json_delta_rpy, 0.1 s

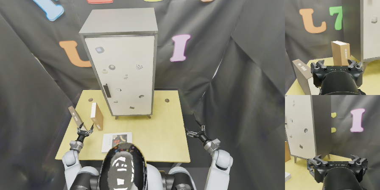R 395 -387 350, 90 41 -17, 41 -91 0, 102. L 462 429 216, 98 -10 -14, -12 -99 -9, 85. Camera -71 -62 1250, 63 2 -78, 0 -100 -2

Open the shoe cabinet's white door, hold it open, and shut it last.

{"right": {"position": {"x": 9.7, "y": 10.5, "z": 4.6}, "rotation": {"roll": 0.3, "pitch": -0.5, "yaw": 0.4}}, "left": {"position": {"x": -1.6, "y": -6.5, "z": -12.0}, "rotation": {"roll": -0.5, "pitch": -1.4, "yaw": 3.0}, "grip": 0.69}}
